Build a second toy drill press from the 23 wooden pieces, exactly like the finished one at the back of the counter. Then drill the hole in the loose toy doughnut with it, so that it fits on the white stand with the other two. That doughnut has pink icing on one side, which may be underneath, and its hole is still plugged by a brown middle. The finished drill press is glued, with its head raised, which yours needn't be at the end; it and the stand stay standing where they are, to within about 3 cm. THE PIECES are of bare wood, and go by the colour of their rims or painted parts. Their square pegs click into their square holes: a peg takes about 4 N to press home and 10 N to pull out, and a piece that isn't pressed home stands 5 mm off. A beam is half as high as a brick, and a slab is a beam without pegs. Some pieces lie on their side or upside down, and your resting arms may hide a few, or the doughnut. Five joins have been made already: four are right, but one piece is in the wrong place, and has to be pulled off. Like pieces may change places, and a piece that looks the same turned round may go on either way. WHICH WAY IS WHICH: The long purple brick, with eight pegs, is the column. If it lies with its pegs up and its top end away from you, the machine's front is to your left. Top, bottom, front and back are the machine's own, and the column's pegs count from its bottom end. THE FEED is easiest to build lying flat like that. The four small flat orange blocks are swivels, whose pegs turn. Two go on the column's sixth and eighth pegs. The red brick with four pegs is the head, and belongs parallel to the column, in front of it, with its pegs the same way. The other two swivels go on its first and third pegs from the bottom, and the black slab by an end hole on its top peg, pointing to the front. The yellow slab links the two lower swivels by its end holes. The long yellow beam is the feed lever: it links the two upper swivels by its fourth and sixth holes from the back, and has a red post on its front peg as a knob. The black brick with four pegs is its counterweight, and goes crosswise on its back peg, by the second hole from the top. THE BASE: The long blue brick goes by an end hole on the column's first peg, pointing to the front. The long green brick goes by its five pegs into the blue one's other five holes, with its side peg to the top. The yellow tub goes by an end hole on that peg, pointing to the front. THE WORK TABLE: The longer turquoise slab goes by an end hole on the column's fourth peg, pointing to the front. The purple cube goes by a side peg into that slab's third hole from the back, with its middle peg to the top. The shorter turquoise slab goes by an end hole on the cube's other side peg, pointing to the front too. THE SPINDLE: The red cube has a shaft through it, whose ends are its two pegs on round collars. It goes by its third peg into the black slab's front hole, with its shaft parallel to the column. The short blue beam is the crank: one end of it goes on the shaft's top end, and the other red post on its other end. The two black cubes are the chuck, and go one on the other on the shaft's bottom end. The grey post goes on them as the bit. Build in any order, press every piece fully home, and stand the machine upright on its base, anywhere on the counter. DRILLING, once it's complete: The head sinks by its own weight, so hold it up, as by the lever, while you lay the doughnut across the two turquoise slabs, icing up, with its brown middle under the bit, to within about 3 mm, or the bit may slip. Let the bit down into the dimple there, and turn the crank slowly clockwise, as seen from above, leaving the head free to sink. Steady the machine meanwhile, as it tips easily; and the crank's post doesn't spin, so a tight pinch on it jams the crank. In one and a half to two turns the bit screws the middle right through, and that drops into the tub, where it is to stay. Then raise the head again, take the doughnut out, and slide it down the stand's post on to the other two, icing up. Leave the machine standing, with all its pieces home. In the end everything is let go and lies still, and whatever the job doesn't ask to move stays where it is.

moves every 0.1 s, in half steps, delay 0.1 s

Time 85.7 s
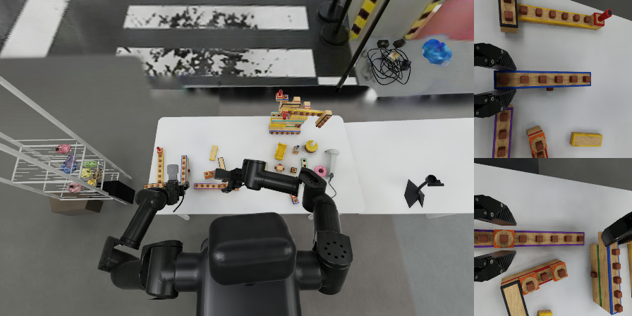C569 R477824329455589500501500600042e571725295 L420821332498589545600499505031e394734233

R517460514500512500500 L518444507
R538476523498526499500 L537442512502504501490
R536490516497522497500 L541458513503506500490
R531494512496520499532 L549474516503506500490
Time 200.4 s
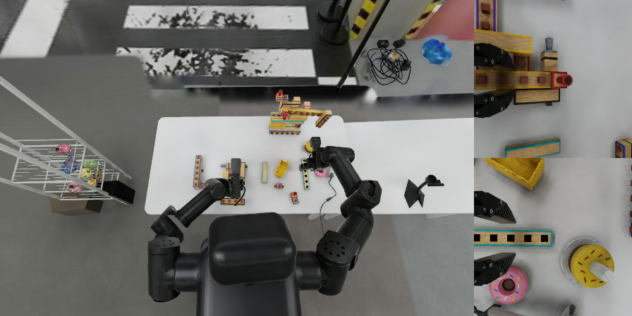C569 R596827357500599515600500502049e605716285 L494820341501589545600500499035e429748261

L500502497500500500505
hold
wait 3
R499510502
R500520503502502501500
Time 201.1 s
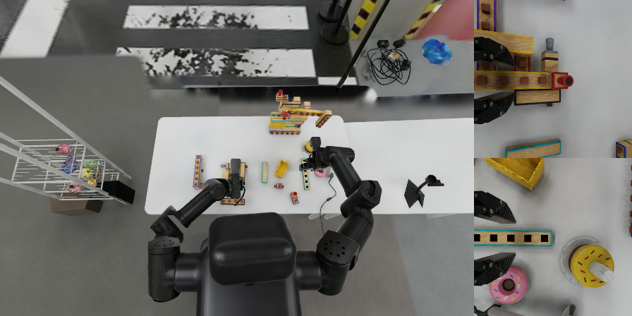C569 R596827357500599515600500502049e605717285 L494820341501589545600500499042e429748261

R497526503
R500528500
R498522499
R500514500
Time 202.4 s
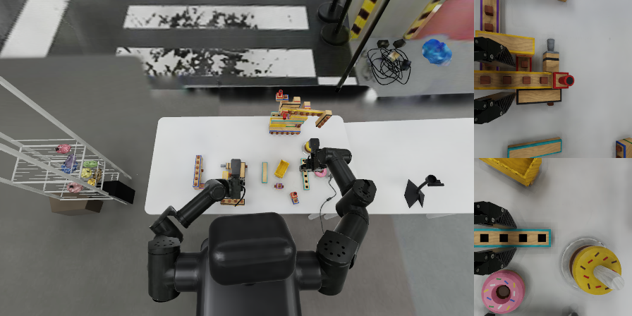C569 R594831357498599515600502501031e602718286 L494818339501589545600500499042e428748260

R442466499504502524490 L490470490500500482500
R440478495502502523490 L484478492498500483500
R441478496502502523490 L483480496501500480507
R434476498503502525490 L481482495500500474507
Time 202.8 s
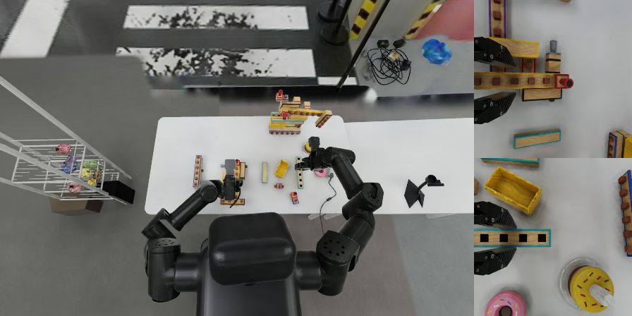C569 R583824357483597517599517500031e607717283 L493812336512589545599488498043e421747256

R442476499503502525490 L475486495501498477505
R440476498503502525490 L477486497501498477500
R437476498503502525490 L478486492500500474500
R438478496502502523490 L475486495499498479500
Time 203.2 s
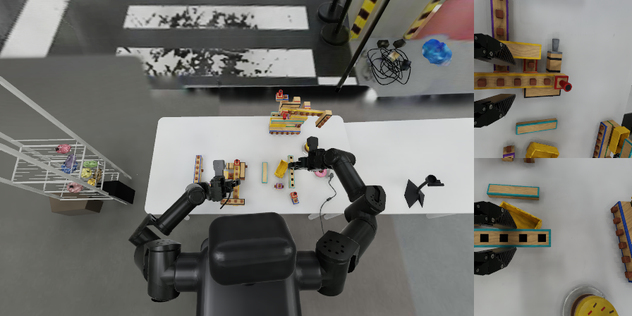C569 R570820357466592519594535499031e609718280 L490809335528585545595470497048e411744250

R440478498504502524490e501518483 L475486495499498479500
R436476497504502527490e500522482 L478484495500500474500
R438478496501502524490 L473488496501498480500
R436476497501502524490 L474488497499498479500
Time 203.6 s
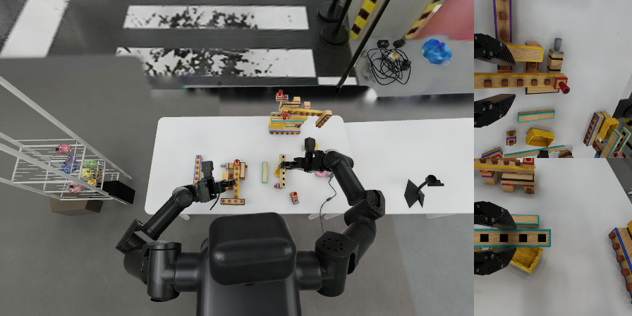C569 R558815356451584522586550499031e610721277 L486807333543579544589454497048e403740245

R432474498503504528490 L479486494500500474500
R438478496503502525490 L471490497501498480500
R438480494501502524490 L474490494499498479500
R430474497504502527490 L475486495499500476500
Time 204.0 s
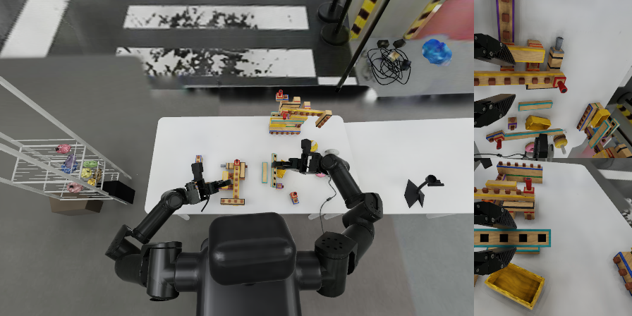C569 R545810356437574524576565498031e609724275 L483803332556570544579439496048e397736240

R437478495504502524490 L471492497499500479500
R438478494501502524490 L471492497499498479500
R433474497501502527490 L474490494499498476500
R437478498503502525490 L474492497499498479500
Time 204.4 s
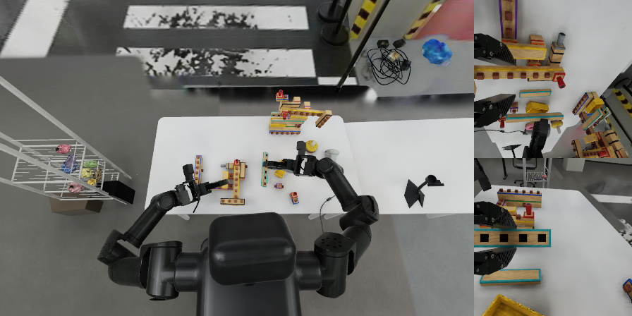C569 R532805355425561526563578499031e607727273 L479800330568559544567425496048e393732236

R441480496501502524490 L474490497499500479500
R437478495503502525490 L474488494499500476500
R440478498503504525490e475528490 L473492496498498480500
R440480495501504524490e470530489 L475492495498500477500
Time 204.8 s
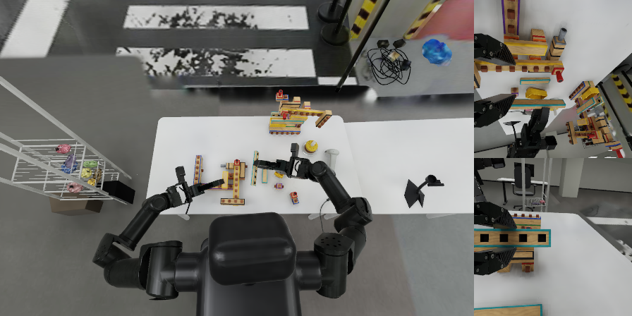C569 R519800354416546529547588500031e603731272 L475797329577546544553415496048e390730235

R436476497501502527490 L475486495499500473500
R440478498501502524490 L473492499499498479500
R441480496502504523490 L476490498499500479500
R435478494503502525490 L475486495499500476500
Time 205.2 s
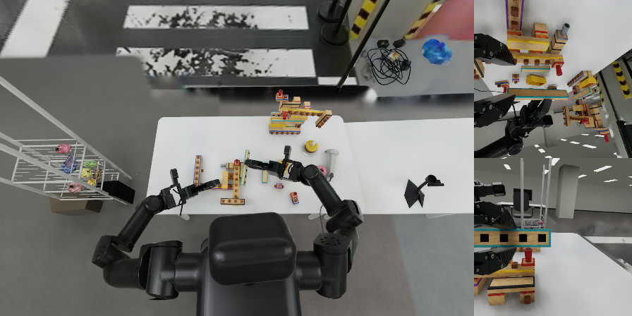C569 R506796354410530531531595500031e597736271 L471794328585531543536407496048e390730235

R441482493501502524490 L477490499499498479500
R441482496501502524490 L481490498498500477500
R443484495502502523490 L483486496499500476500
R447488493500502518490 L483488499500500482500
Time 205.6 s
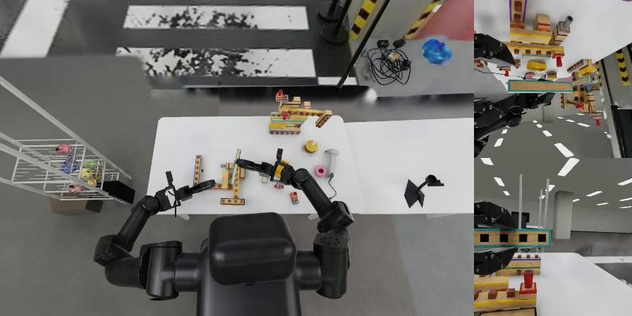C569 R494791353406512533514599502031e590740271 L466791326589516543519402496048e391730236

R471494494501502511490 L491496498499500489500
R477496494500500510490 L505496507499500489500
R474494494500500510490 L514494509499500486500
R471494494500500510490 L514494509500500487500
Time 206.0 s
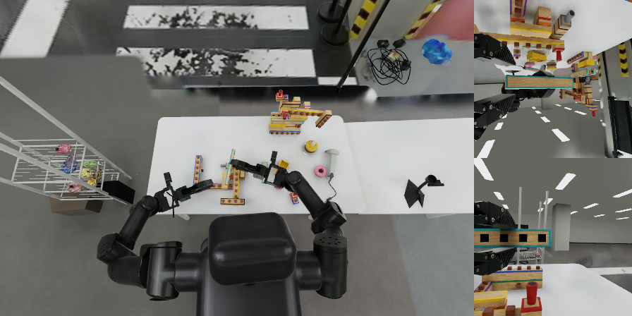C569 R487789352406503533504600502031e584742271 L466789326590507543509400497048e393732238

R478494495501502508490 L509496508500500490500
R487500497 L508498506499500494500
R488498496500500503490 L509500508
R487496494 L512500507
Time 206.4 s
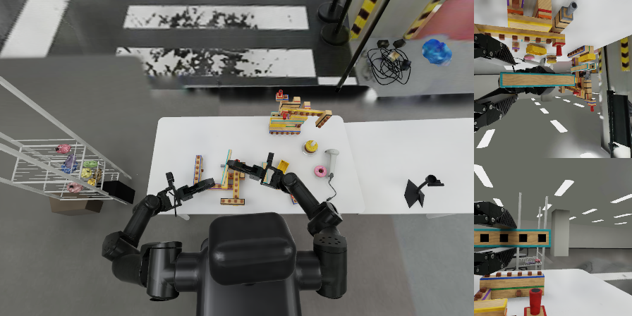C569 R483788351406499534500600503031e581743271 L467789328590502543503400496048e395734240

R487498494 L515500507
R487500494500500503490 L516500508
R487500494 L512498507
R493500497 L506498505
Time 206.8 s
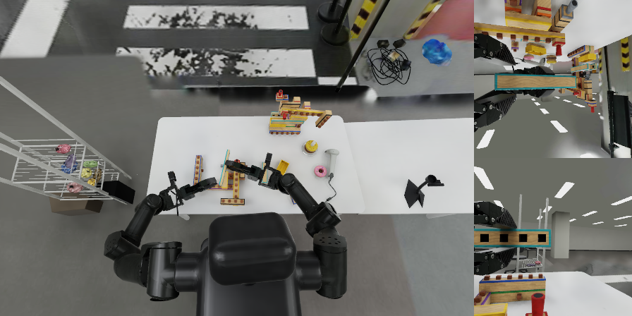C569 R481788350406497534498600503031e580744271 L470789329591502542503400497048e396735241

L503498503
L503498503
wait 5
L512498507
L520498514501498498500
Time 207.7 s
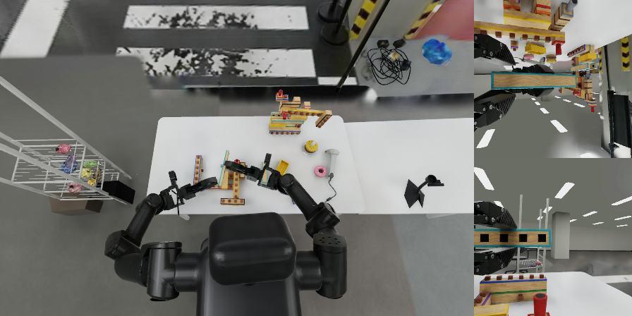C569 R480788350406497534498600503031e580744271 L471789329590502543503400497048e397736241

L518494512
L514498509
L514500509
L515500507
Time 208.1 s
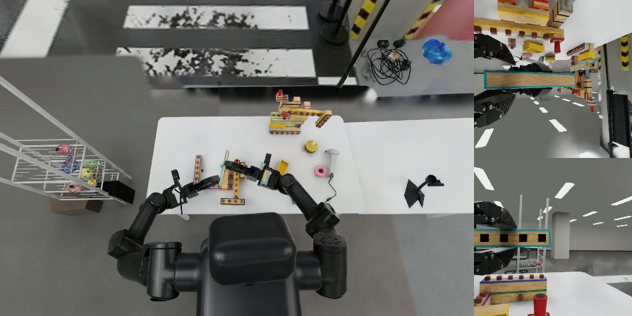C569 R480788350406497534498600503031e580744271 L474788331590501543503400496048e399737242

L513500506
L509500505
L509500505
L509500505
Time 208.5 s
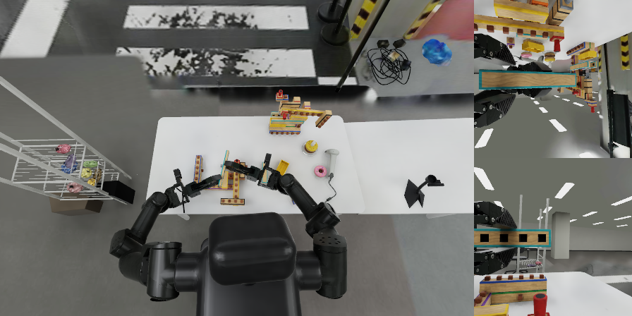C569 R480788350406497534498600503031e580744271 L477788332590501543503400496048e400738243

L506500502500500500460
L502500501500500500460
L502500501500500500460
L502500501500500500470
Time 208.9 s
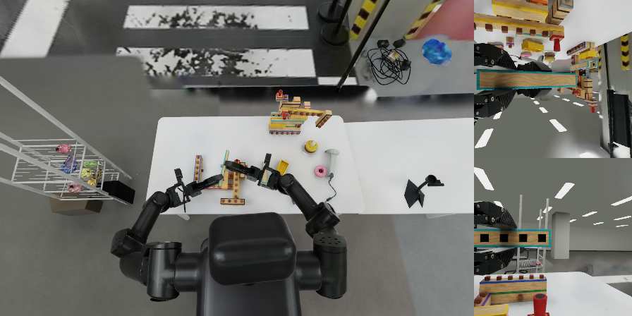C569 R480788350406497534498600503031e580744271 L477788333590501543503400496031e400738243

L500500500500500500470
L500500500500500500470
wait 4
R501502498500500500514
R501502498500500500513
R500500500500500500511
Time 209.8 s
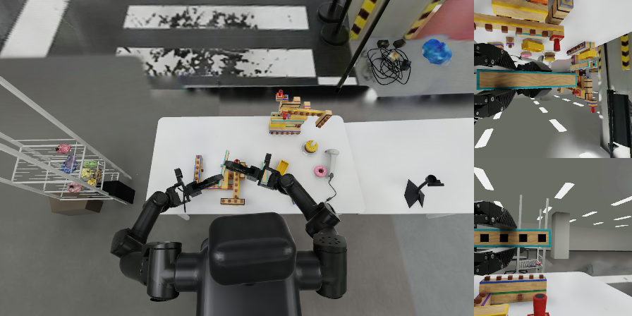C569 R480788350406497534498600503034e580744271 L478788333590501543503400496031e400738243

R500500500500500500505
hold
hold
hold
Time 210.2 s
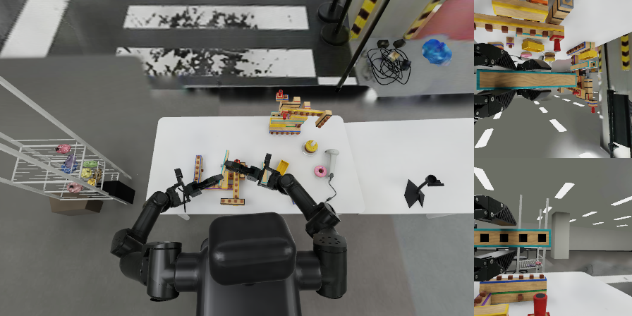C569 R480788350406497534498600503042e580744270 L478788333590501543503400496031e400738243

hold
R522502495504498498500 L495510503501498514490
R543504488507498495500 L491520505503498528490
R562516494515496484500 L485520506503496534490
R565524499523494478500 L485518506503496534490
R567522506526492475540 L487516503503498534490
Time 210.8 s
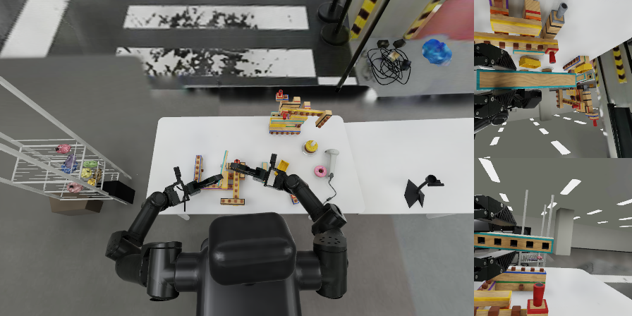C569 R489791348405502531505599511042e586743269 L476793334587518545523403496031e397736240

R566522505526492475540 L487518503505498535490
R567520506526492477540 L487518503505496535490
R566522505526492477537 L487518503503496534490
R565524506526492475526 L487518503503498534490
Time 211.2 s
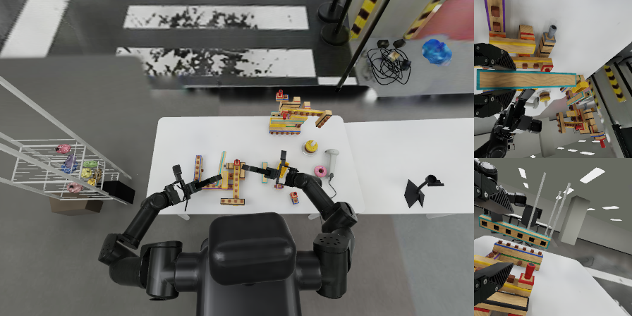C569 R503796349405513527521593530084e595738270 L473798336578539548547412494031e393733237

R566524505526492475515 L488518506503498534490
R566522505526492477506 L488518506505498532490
R566522505526492477500 L489518504505498532490
R566524505525492476500 L490520502503496534490
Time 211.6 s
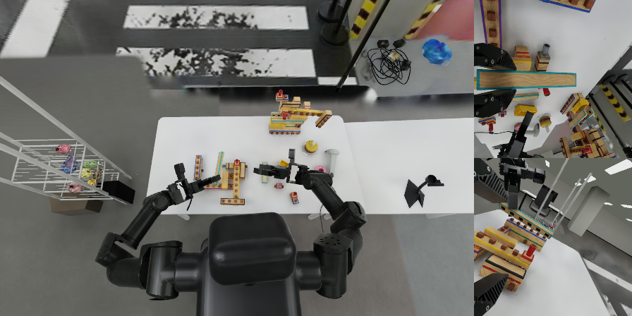C569 R517801350406525525534580549106e601735269 L469802337565556551568427494031e392732236

R566524505526492475500 L492520501503498534490
R566524505526492475500e521492484 L493520502503498534490
R567524503525492476500e520494482 L495518503503498534490e517518504
R567524506525494479500 L496516505503498531490
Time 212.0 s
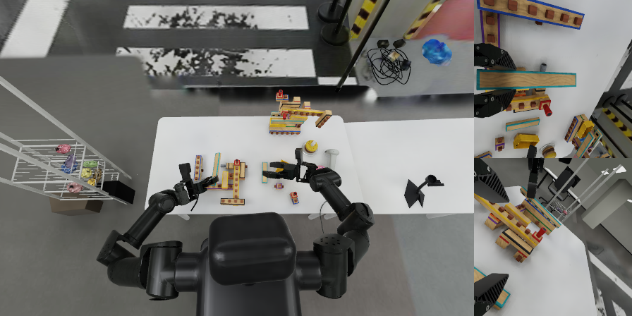C569 R531806351411537525544561565106e607732267 L466808338546571554585448495031e393733236

R567526506526494477500 L496518505503498531490
R567530503525494476500 L493520505503498534490
R568532502523494475500 L499520502503498534490
R570532503525494476500 L499520502503498534490
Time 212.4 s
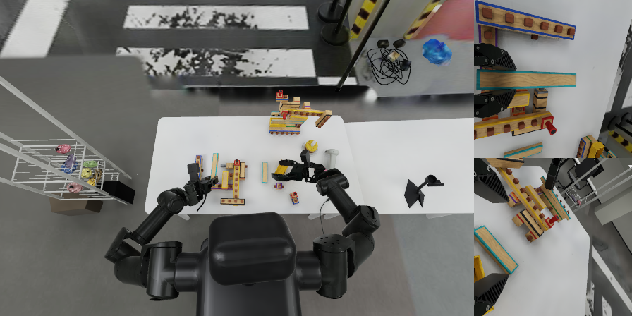C569 R544811353416546529549540578106e610730264 L463812339525578557596472497031e398737238

R569532504525492476500 L502522501502498533490
R564534503522494476500 L504522501503498528490
R555528506519496480500 L506520499502498523490
R544524503515496484500 L503520497500500518490
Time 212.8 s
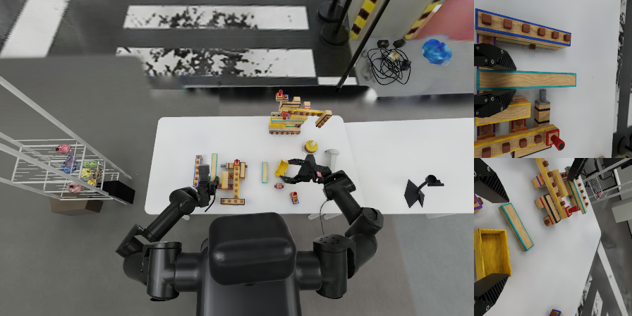C569 R557817354423554534549517585106e611730263 L462816340506581559600494499031e404742241

R531524507513496487500 L503520497500500510490
R521524509510498488500 L501520498
R510520510510498490500 L500518500
R508514509508498494500 L500514500
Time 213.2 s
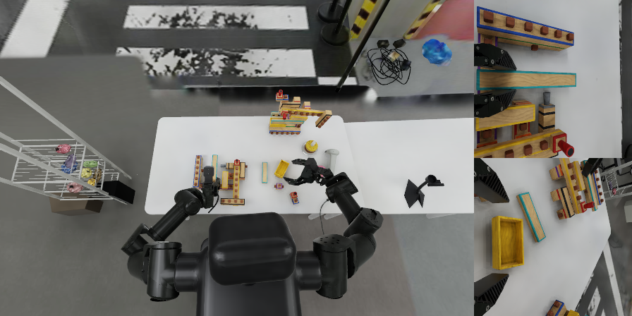C569 R562822355427558537548504588106e610730264 L462820340500581559600501499031e407744243

R506510505 L501508498
R498506506
R492508506
R489510507
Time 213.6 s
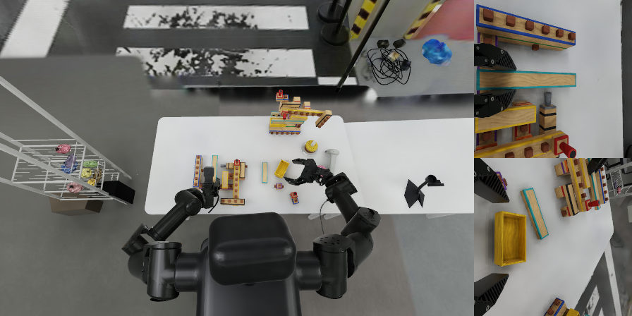C569 R563824356428559538547501588106e608731265 L462821340500581559600501499031e408744243

R489508507
R493506505
R497502503
hold
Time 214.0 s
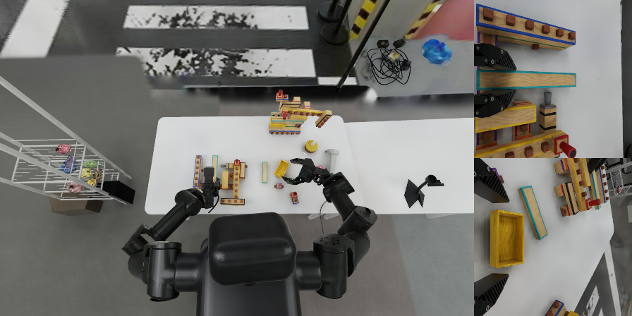C569 R561825357428559538547501588106e606733266 L462821340500581559600501499031e408744242

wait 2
L498500499
L498502496
L497502497
L498502499
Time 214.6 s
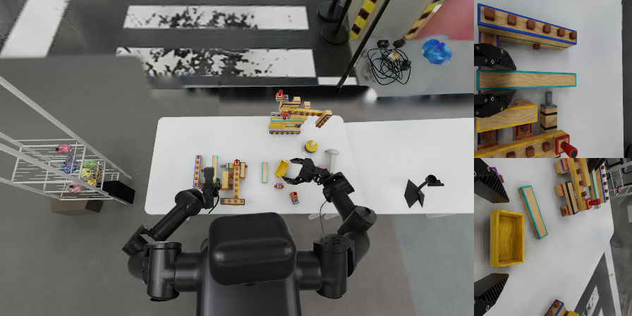C569 R561825357428559538547501588106e606733266 L462822339500581559600500499031e408744242

L497502500
L497502500
L498504499
L498504499
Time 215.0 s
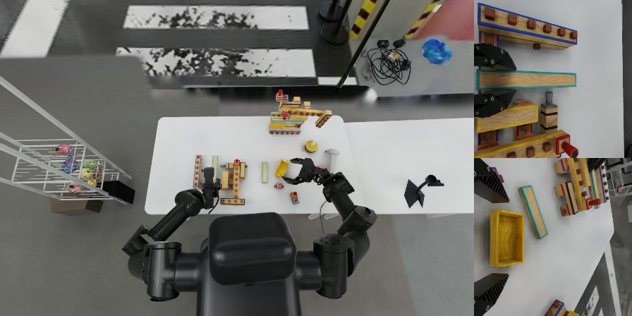C569 R561825357428559538547501588106e606733266 L462822339500581559600500499031e408744242

L498504499
L497504500
hold
L500502500
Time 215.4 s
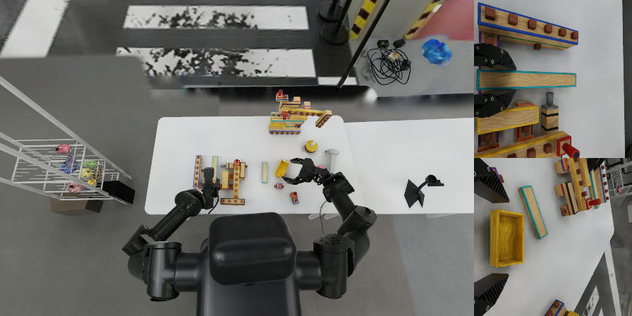C569 R561825357429559538547501588106e606733266 L462823339500581559600501499031e408744242

L500504500
L502504501
L502504501
L502504501
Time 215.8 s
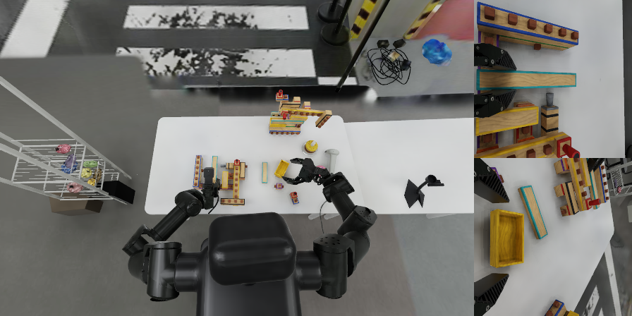C569 R561825357429559538547501588106e606733266 L462823339500581559600501499031e408744242

hold
hold
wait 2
L500504500
L500508500498502499490
